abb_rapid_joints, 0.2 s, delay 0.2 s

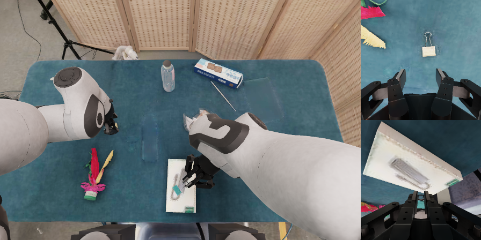R joints 2 -2 12 -163 53 128 -21, 232 -74 90, -39 54 -74, -83 -56 2, 11. L joints -21 7 15 -147 -11 154 -143, 450 203 95, 1 -6 -100, 98 21 0, 50. Camera 151 -47 873, 37 0 -93, -1 -100 0
T_ROB_R: MoveAbsJ [2.1,-1.8,12.4,-162.5,53.2,128.0,-20.7], vmax, fine, tool0;
T_ROB_R: g_MoveTo 11.4;
T_ROB_L: MoveAbsJ [-21.1,6.6,15.2,-147.3,-11.4,154.2,-142.6], vmax, fine, tool0;
T_ROB_L: g_MoveTo 50.2;

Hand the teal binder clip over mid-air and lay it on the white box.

T_ROB_R: MoveAbsJ [4.4,0.4,14.6,-164.2,54.2,132.2,-25.0], vmax, fine, tool0;
T_ROB_R: g_MoveTo 0.4;
T_ROB_L: MoveAbsJ [-21.5,10.7,17.6,-143.9,-7.2,153.8,-147.4], vmax, fine, tool0;
T_ROB_L: g_MoveTo 50.3;
